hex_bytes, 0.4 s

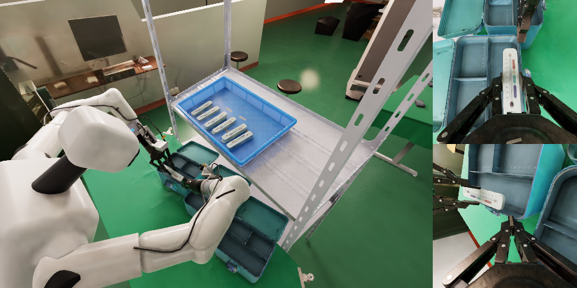R -163 905 585, -52 70 49, 69 68 -24, 0. L -232 888 663, 53 77 -35, -54 0 -84, 30. Camera 1047, 0 72 69, 100 0 0

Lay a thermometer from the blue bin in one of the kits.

800800800800800800FFF7CE80884E800800800C97
